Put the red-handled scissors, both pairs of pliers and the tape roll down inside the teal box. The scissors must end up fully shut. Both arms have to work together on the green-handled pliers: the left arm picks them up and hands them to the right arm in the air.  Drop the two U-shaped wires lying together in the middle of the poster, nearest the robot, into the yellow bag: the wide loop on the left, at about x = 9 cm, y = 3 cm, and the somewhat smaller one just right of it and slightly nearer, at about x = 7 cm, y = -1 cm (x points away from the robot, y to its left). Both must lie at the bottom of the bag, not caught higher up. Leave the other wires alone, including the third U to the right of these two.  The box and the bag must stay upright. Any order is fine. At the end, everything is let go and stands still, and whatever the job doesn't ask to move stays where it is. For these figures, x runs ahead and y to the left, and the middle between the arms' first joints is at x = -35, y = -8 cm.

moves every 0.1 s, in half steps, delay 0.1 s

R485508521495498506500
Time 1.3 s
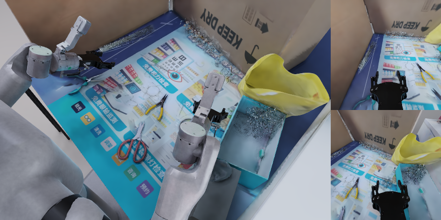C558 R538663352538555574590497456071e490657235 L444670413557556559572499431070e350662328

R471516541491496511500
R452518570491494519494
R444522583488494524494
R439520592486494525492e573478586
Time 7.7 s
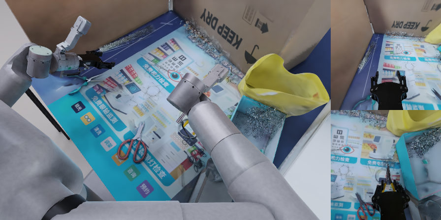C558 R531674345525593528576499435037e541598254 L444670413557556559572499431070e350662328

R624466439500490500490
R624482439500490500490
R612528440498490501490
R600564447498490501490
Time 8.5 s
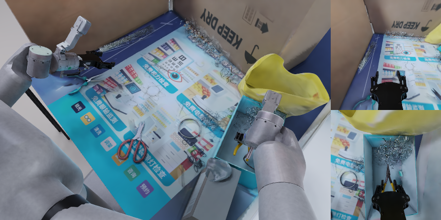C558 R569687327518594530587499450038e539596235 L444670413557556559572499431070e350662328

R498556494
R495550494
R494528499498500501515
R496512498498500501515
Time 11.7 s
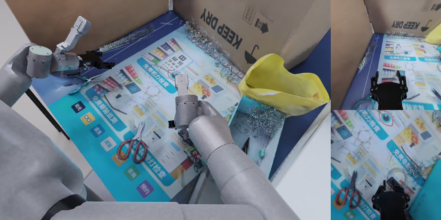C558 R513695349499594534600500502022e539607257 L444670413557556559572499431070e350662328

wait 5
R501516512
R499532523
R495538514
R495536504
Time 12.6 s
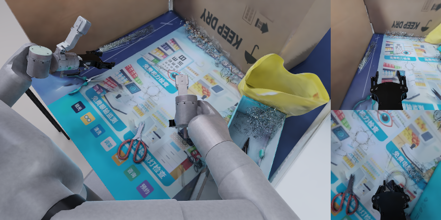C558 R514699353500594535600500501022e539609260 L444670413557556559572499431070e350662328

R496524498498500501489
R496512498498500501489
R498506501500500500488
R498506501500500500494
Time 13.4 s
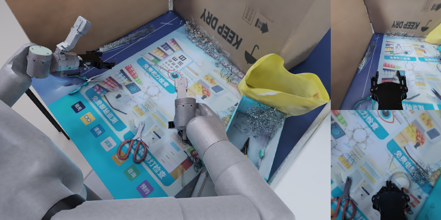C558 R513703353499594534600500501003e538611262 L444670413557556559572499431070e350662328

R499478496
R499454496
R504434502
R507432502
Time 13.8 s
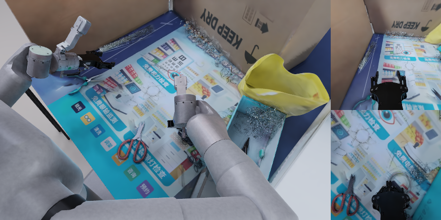C558 R513698352499594533600501501003e539609261 L444670413557556559572499431070e350662328

R504458502
R505482504
R502496499
R502496499
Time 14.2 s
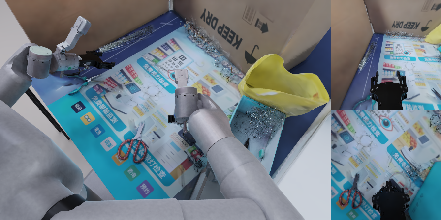C558 R513691353499594534600500501003e540606259 L444670413557556559572499431070e350662328

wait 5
R522474489500494500498
R543448478500488500498
R575420470503488498498
R584408463503484498498
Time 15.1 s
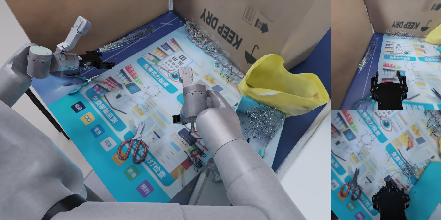C558 R518684349496594533600501508003e540602254 L444670413557556559572499431070e350662328

R601416456503484498498
R608428451502484499498
R618460441500486497498
R623480442502486499498
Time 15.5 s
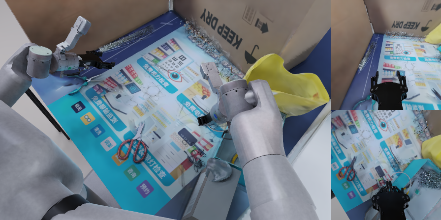C558 R536670339491594533597501523003e541593241 L444670413557556559572499431070e350662328

R612530443500484500498
R599566452500482497498
R562602460497482500498
R536620471496484501498
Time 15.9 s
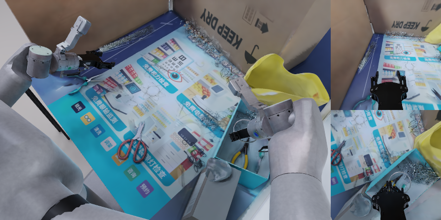C558 R557677330488593534593499537003e540591237 L444670413557556559572499431070e350662328

R513602481496488501498
R507576485496492501498
R501554494
R499548496
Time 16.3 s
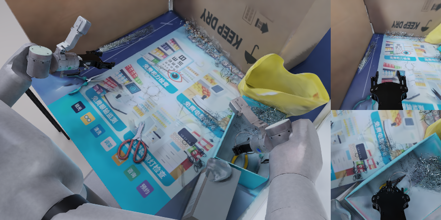C558 R562694327485594532590499544003e541595242 L444670413557556559572499431070e350662328

R495528496498500501514
R496514495498500501514
R496506498498500501510
R497504500
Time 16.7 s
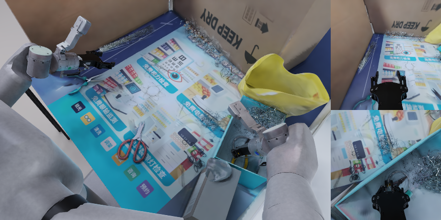C558 R562698327485594531590500544014e541597244 L444670413557556559572499431070e350662328

R496504498
R497504500
R499504498
hold
hold
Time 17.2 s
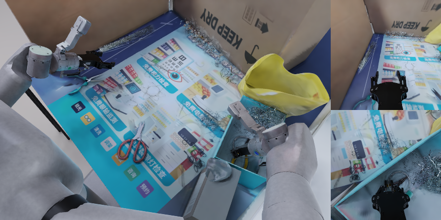C558 R561698327485594531590500544015e541597244 L444670413557556559572499431070e349661329

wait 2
R498470501 L480510497490514517500
R497440500 L461520494479526535500
R504396505 L447512512481528541500
R504368509 L438520511479532550500e399320680
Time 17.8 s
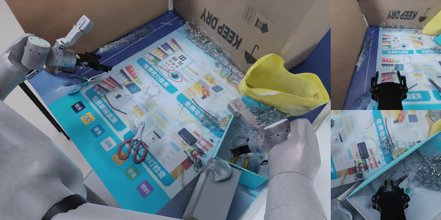C558 R560691326484594529590502544015e541594242 L441673410556569545563499423070e344653341

R505366514505500496500 L426526514480534554500e431298662
R505376514505500496500 L422526522483532555500e470304628
R506428508 L413544524484526546500
R508470507e497502490 L407568511481526541500e505404544
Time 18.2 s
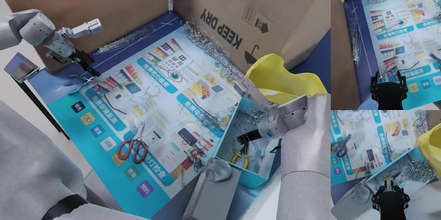C558 R559669327484594529590501544015e540588237 L429680409538591520541503409070e332622368

R503494498 L408572510484520536500
L426566504488518528500
L461538501493510515500
L490512500
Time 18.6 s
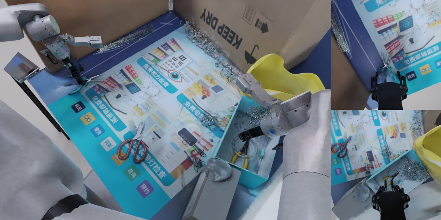C558 R560666327485594530590501544015e540588236 L413694410517598505527501404070e333610374

L504498502
hold
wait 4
L508520507
L514540512499504498500
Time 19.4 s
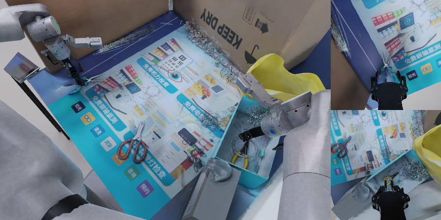C558 R560666327485594530590500544015e540588236 L413695410517598505526501403070e334610374

L509546506
L500540500
L499524498500500503460
L499510498500500503460
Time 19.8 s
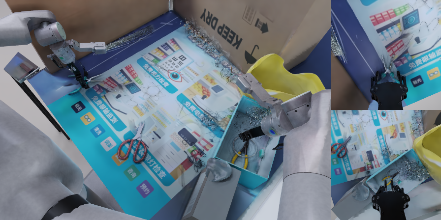C558 R560666327485594530590500544015e540588236 L415702411517598504524500403064e337613376

L500502500500500500460
L498500501500500500461
L498500501500500500462
L498500501500500500462
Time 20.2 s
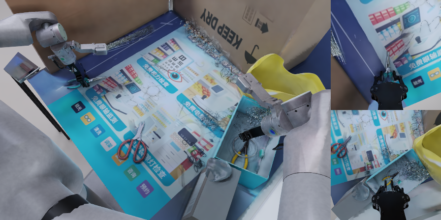C558 R560666327485594530590500544015e540588236 L415703411517598504524500403040e337613376

L498480501
L498458501
L502442503e490466503
L504436505e491464504
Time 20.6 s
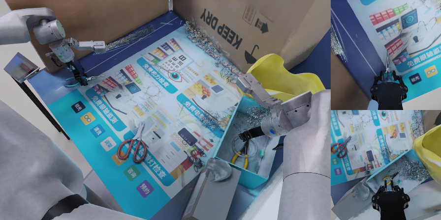C558 R560666327485594530590500544015e540588236 L414698411517599503524499403040e337611376

L500460507
L502486503
hold
hold
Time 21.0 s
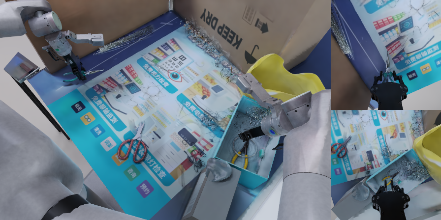C558 R560666327485594530590500544015e540589236 L414692412517598504524500403039e335607376

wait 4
R471490514508496511510 L524472482496502481490
R443478527515494524510 L548446467490506463490
R423470534520492530520 L560426463489508451490
R412466539523490535515 L565420457487506445490
R408466540524488537523 L564418456486506443490
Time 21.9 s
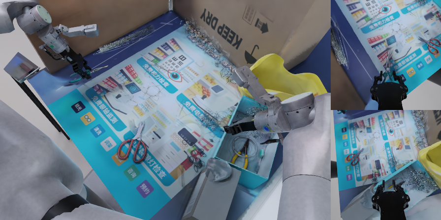C558 R547661333467585540586511549033e539589235 L426680404545589495518486403039e329604372

R410468539522488536516 L564418456484508445490
R408468540522488536523 L566420454484508445490
R405470543522488536515 L566424454486508443490
R400472543523488538512 L565428453486508443490
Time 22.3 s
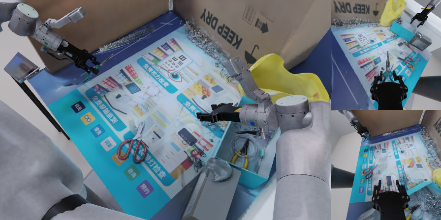C558 R528652342442564550577524559061e540592237 L441662394577561482502470405039e324602368

R396472544524486539506 L563430451485508446490
R391474545525486541500 L565434447484510445490
R388474547526486543500e500554544 L568432448483510443490
R388478547525486544500e496566552 L568436448483508446490
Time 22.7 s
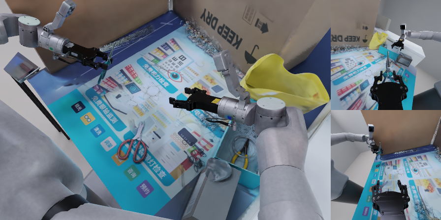C558 R507644352423534554563531571069e540598243 L455645384594521472481464409039e326606369

R385480547524486547500 L568436448484508445490
R398484540521486539500 L563440451484510447490
R409484535519488533500 L561444455483510450490e564586510
R449490522511494519500 L537468476492504472490e540558500
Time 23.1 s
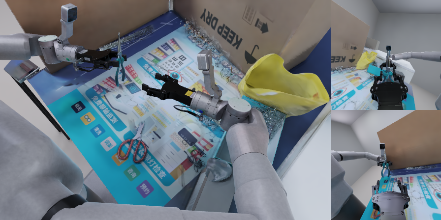C558 R486639361413500549546534582069e539609254 L468631374592480466461465415040e335617373

R480502507502498506500 L511492492497500492490
L501498504
hold
hold
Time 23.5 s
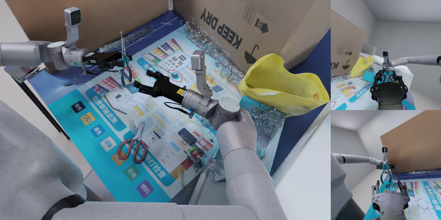C558 R482639362412494547543534584069e538613258 L471628372590472466457466416040e340623373

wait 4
R472496508502498499500
R446492517506498498500
R440492517506496498500
R451494514
R459496515
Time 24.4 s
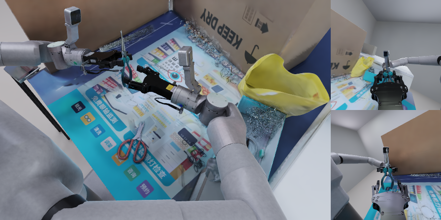C558 R473637366412494547543531585069e537614261 L471628372590472466457466416040e340623373

R462498516
R477498509502498499460
R491498502502498499460
R500500500502500499460
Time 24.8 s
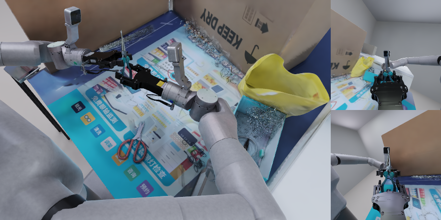C558 R467637368412494546542531585055e537615263 L471628372590472466457466416040e340623373

R500500500500500500460
R500500500500500500460
R500500500500500500460
hold
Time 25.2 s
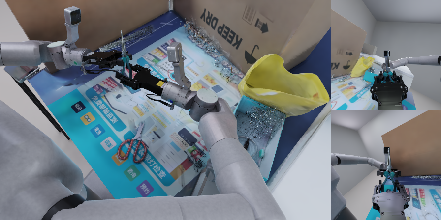C558 R467637368412493546542530585053e537615263 L471628372590472466457466416040e340623373

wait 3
L499500498500500500522
L499500498500500500522
L500500500500500500518
L500502503500500500505
hold
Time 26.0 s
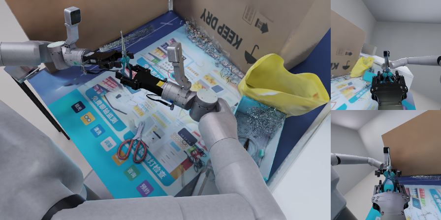C558 R467637368412494546542530585053e537615263 L471628372590472466457466416059e340623373

hold
hold
R529506486 L473510510
R559510469 L445518520
R595536460480518490490 L429522542505490511500
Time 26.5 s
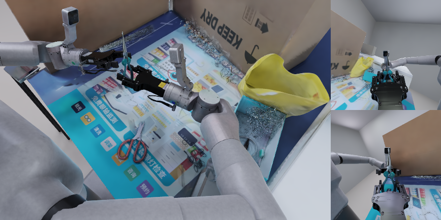C558 R470637366411493545541530586053e537613261 L468629373589471465456467417060e337621372

R607556454462534478490 L422518552511482519500
R615562443457536475490 L424508558520476527500
R617560439458536476490 L431504558526470535500
R618562441458536476490e490462408 L432496560527468537500
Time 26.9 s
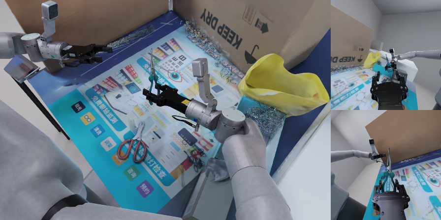C558 R491649357423519562563543565053e539605244 L453633384597489476474470408060e325608366

R617562439458536476490e486470421 L431494558526470535500
R615560441457536479490 L432494560527470537500
R614560439457536479490 L431494561527468537500
R619538440458536476490 L435492557526470533500
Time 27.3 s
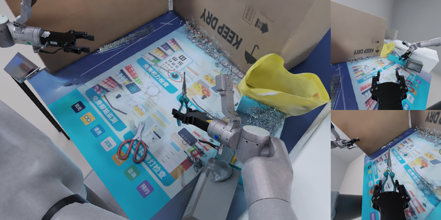C558 R515663345447551567583546531053e537598229 L439633396598519500503485401060e314590356

R623524437458536476490 L437494553524472532500
R628506441459536475490 L464494529514486519500e494456472
R627500439459534478490 L490492507506498505500e501480492
R615518448461534477490
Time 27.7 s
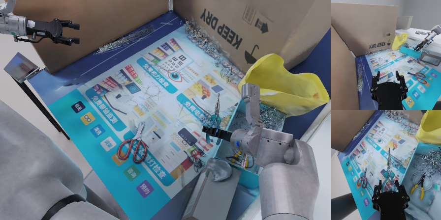C558 R541669331474579555593535493053e535594223 L429632405592534518519500402060e311579347

R605544453459536475490
R574580463457534479490
R557602473459532478490
R527594480468522486490
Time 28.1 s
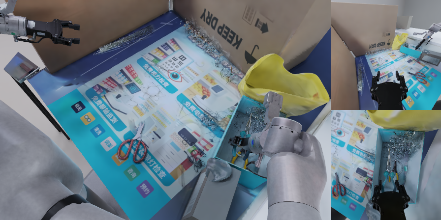C558 R562681322503595532591511460053e537596228 L429632405592534518519500402060e311579347

R513574488478514494490e506536542
R509554496490506497490e503528525
R498550497
R498530494498500501518
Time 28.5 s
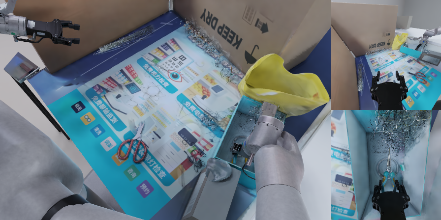C558 R566694320510598519588500452053e539602236 L429632405592534518519500402060e311578347

R498512494497500500518
R500502497499500498515
hold
R498502497
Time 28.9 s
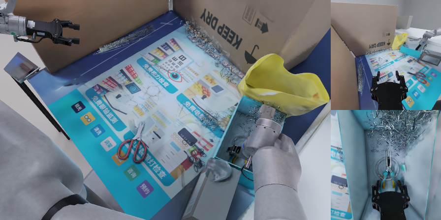C558 R566697319511598518587500452069e539603237 L429632405592534518519500402060e311578347

R498502497
hold
hold
hold
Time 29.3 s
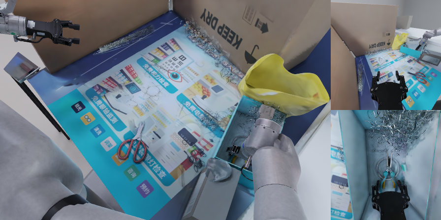C558 R565697319510598518588500452069e539603237 L429632405592534518519500402060e311578347

hold
hold
R502472499
R500444500
R505400506504496499500
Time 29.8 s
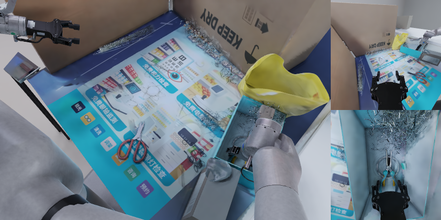C558 R565694318510598517587500451069e539601236 L429632405592534518519500402060e311578347

R505376506504494499500
R474378512505494496500
R434392518506490495500
R397432521505488496489
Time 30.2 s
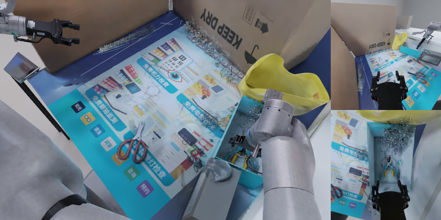C558 R560673319509598519589501455069e538596231 L429632405592534518519500402060e311578347

R381464520505490496489
R369492517503490498485
R369504517503490498491
R364520518503488500492
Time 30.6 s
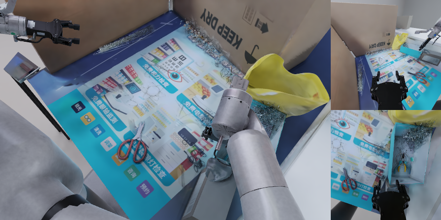C558 R536667322510597522591500459054e538594231 L429632405592534518519500402060e311578347

R364532518501488502500
R365548515501488502500
R366556514501488502500
R368564510498488501500e506536592
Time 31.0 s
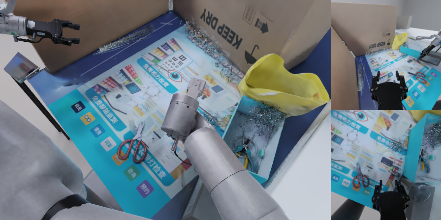C558 R511673326510596525593500464049e540599241 L429632405592534518519500402060e311578347

R369566511500488503500e500542604
R373564516503488500500
R371566513500490500500
R379564507498490501500
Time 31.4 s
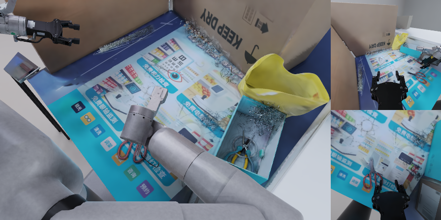C558 R487687329510596526595499468049e539608259 L429632405592534518519500402060e311578347

R394554508500490503500
R438532503500494503500e480514557
R474510499e494490529
R500496507
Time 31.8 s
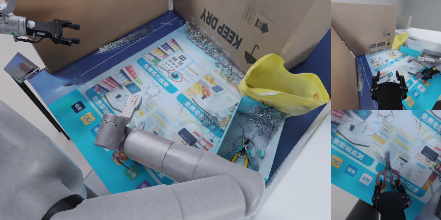C558 R470696329507596526596500472049e533617274 L429632405592534518519500402060e311578347

R499496506
hold
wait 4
R504516505
R505530511500498500500
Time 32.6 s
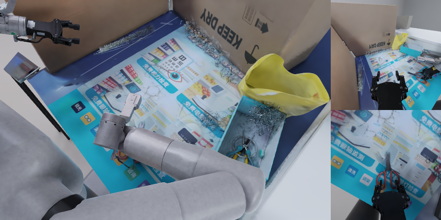C558 R470695331507596527596500473049e533616275 L429632405592534518519500402060e311578347

R504534505e497490517
R500532500e498486521
R502514503500498497460
R502502503502498499460
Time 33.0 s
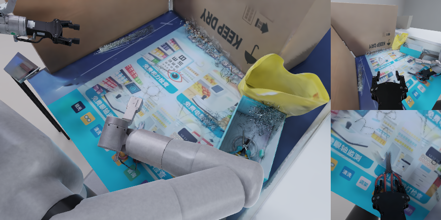C558 R471702331507596526596500474042e533615277 L429632405592534518519500402060e311578347

R500500503500500500464
R500500500500500500474
R500500500500500500475
R500500500500500500475
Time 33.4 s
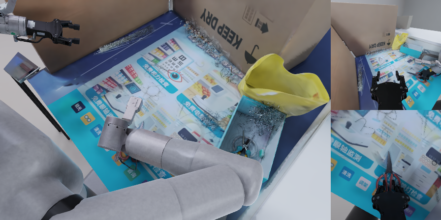C558 R471702332507596527597500474026e533615278 L429632405592534518519500402060e311578347

R500478500
R500456500
R502442506
R504440505e510452510
R504464505e507462510
